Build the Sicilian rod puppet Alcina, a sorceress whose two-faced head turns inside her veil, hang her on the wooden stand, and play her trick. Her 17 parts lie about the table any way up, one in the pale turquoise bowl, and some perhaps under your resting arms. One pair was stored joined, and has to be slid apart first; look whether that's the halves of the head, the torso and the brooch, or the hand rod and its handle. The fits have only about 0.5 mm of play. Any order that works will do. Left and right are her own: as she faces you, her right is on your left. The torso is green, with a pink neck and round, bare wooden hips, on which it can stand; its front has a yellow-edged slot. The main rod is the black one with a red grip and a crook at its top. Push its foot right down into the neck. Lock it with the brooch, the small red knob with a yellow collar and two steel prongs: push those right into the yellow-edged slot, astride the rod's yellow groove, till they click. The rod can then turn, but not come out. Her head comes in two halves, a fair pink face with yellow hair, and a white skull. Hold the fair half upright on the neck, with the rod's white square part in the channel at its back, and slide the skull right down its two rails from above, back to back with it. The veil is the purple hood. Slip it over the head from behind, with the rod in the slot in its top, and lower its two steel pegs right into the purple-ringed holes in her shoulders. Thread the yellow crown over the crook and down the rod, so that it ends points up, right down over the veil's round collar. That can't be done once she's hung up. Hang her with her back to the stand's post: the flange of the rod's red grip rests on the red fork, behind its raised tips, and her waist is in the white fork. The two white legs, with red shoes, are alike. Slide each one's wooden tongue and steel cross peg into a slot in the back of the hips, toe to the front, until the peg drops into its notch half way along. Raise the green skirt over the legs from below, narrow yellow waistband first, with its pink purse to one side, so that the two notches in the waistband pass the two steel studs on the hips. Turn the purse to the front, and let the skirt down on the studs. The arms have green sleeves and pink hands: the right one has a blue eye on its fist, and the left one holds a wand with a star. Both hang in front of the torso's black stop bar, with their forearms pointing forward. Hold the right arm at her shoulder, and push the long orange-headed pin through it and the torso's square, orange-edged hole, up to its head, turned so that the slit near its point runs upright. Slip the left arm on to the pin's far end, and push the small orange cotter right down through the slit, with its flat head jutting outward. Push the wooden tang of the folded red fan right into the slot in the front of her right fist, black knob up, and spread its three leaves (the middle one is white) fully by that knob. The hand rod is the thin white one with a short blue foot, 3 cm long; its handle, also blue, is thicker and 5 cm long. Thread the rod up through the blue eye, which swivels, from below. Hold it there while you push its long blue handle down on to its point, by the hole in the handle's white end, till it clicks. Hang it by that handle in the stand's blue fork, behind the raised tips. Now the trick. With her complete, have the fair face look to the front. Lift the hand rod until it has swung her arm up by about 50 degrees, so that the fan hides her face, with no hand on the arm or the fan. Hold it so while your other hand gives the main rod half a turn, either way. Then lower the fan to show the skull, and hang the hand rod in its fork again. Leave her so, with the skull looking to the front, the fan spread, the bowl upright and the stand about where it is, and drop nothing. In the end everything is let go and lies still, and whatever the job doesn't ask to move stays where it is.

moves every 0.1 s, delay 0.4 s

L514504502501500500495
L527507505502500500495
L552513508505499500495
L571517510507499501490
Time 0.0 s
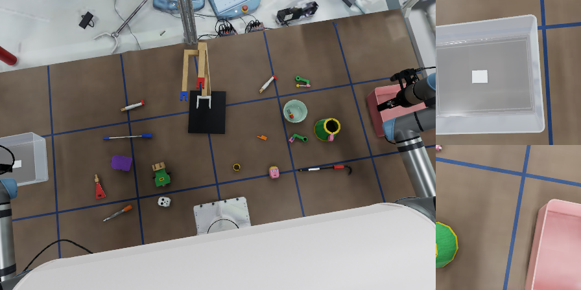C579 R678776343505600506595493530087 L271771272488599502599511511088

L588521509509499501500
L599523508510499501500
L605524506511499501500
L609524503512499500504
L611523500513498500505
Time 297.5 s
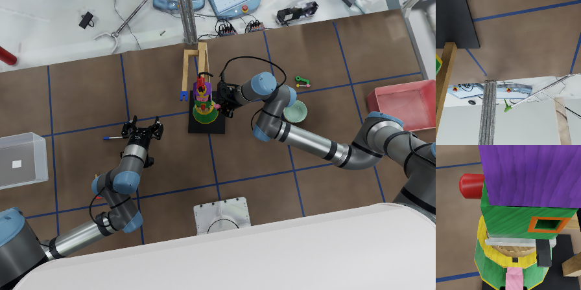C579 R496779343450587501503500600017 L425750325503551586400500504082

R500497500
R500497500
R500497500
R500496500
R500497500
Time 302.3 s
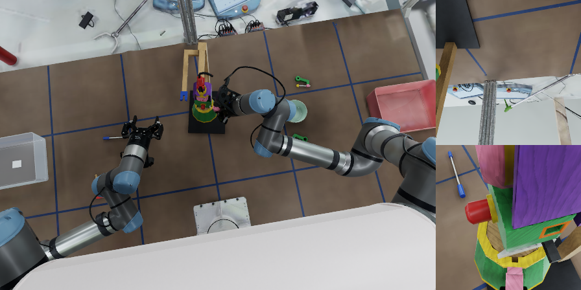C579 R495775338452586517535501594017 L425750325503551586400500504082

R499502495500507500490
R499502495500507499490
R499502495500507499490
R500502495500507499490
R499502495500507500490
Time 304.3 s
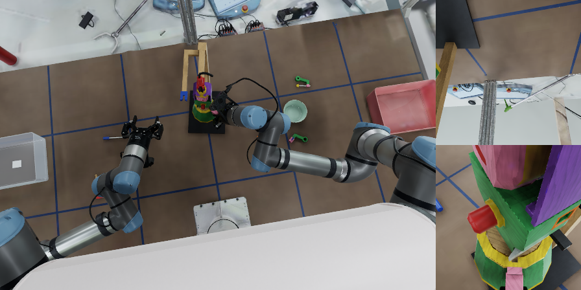C579 R493775335459586530560500580017 L425750325503551586400500504082

R498501496500507500490
R497501496500507500490
R497501496500507500490
R497501496500507500490
R497501496500506500490
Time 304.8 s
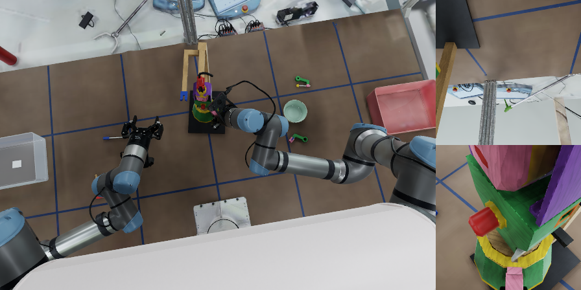C579 R492775334462586533566501575017 L425750325503551586400500504082

R497501496500506499490
R497501496500506499490
R497501496500507499490
R497501496500507500490
R497501496500507500490
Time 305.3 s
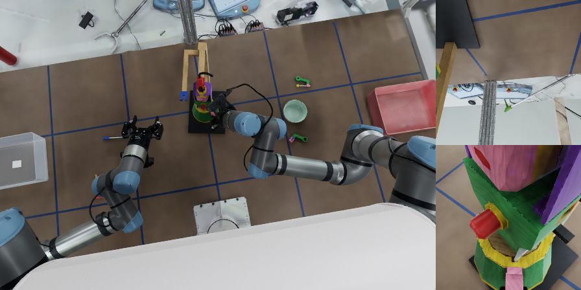C579 R491775333464586536571501570017 L425750325503551586400500504082

R497501496500507500490
R497501496500506500490
R497501496500506500490
R497501497500507500490
R497501497500507500490
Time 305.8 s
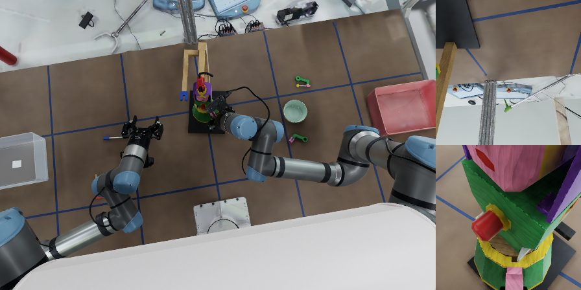C579 R490775332467586538576500565017 L425750325503551586400500504082

R496501497500507499490
R496501497500507499490
R496501497500507499490
R497502497500507499490
R497503497500507499490
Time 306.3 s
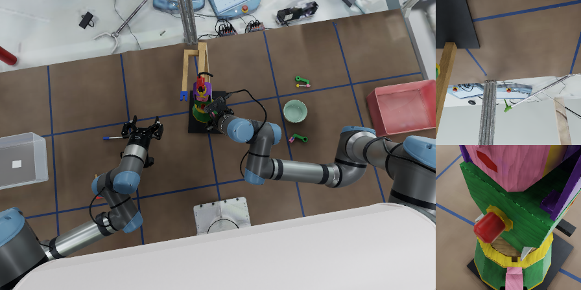C579 R489775331470586541580500559017 L425750325503551586400500504082

R497503497499507499490
R497503497499507499490
R497504497499507499490
R497504497500507500490
R497504497500507500490
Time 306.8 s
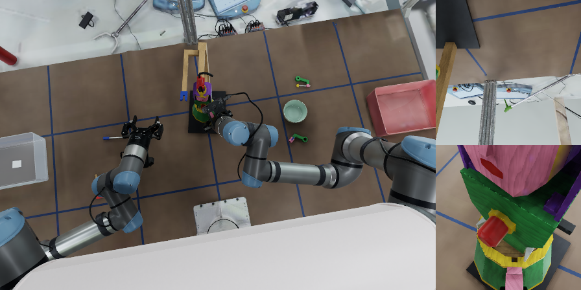C579 R488775331473586543584500554017 L425750325503551586400500504082

R497504497500506499490
R497503498500506499490
R497503498500507499490
R497503498500507499490
R497503498500507499490
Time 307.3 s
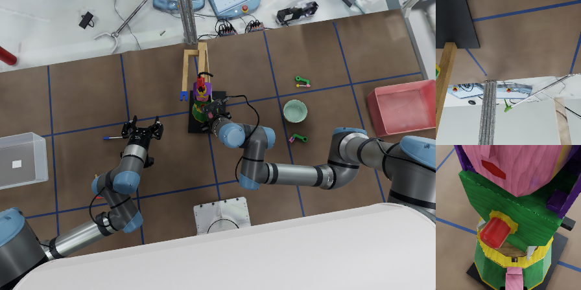C579 R488775330476586544588500548017 L425750325503551586400500504082

R497504498500507499490
R497504498500507499490
R497504498500507499490
R497503498500507499490
R496503498500507499490
